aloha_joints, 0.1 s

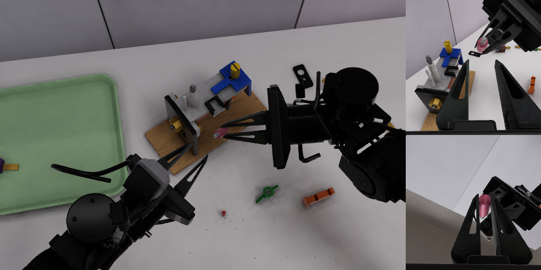R joints 26 103 -68 -23 56 136, 322 -26 256, 11 98 -15, -85 1 -52, 11. L joints -44 87 -50 -33 -4 6, 287 30 263, 64 -76 -9, -77 -64 -8, 25. Camera 71 47 912, 36 -5 -93, -14 -99 0
[-0.773, 1.511, -0.867, -0.576, -0.077, 0.100, 0.27, 0.457, 1.795, -1.187, -0.410, 0.974, 2.372, 0.12]

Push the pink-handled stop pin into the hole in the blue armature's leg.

[-0.703, 1.402, -0.757, -0.603, -0.106, 0.088, 0.28, 0.408, 1.798, -1.198, -0.318, 0.963, 2.240, 0.00]
